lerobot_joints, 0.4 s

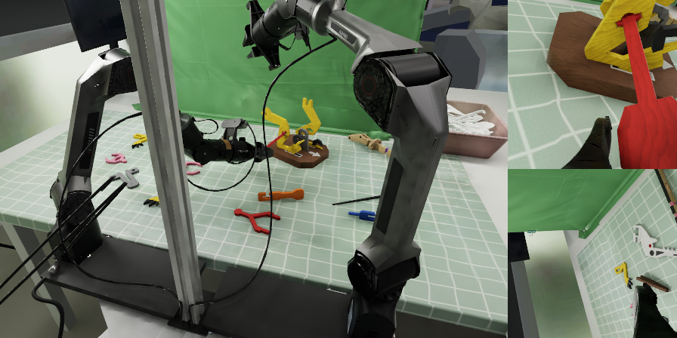R joints 41 93 -101 2 43 79, 360 30 364, 60 60 -53, -28 -46 -84, 23. L joints -36 115 -47 -4 -43 -20, 409 16 67, 79 -51 -34, -41 -85 33, 59. Camera -390 -207 531, 81 25 -54, 29 -96 0
{"right_j1.pos": 41.2, "right_j2.pos": 93.3, "right_j3.pos": -101.1, "right_j4.pos": 1.6, "right_j5.pos": 42.8, "right_j6.pos": 79.2, "right_grip.pos": 23, "left_j1.pos": -35.7, "left_j2.pos": 114.6, "left_j3.pos": -47.4, "left_j4.pos": -4.3, "left_j5.pos": -42.7, "left_j6.pos": -20.4, "left_grip.pos": 59}

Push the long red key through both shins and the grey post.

{"right_j1.pos": 41.2, "right_j2.pos": 93.3, "right_j3.pos": -101.1, "right_j4.pos": 1.6, "right_j5.pos": 42.8, "right_j6.pos": 79.2, "right_grip.pos": 23, "left_j1.pos": -29.7, "left_j2.pos": 116.6, "left_j3.pos": -45.9, "left_j4.pos": 12.4, "left_j5.pos": -50.8, "left_j6.pos": -45.0, "left_grip.pos": 60}
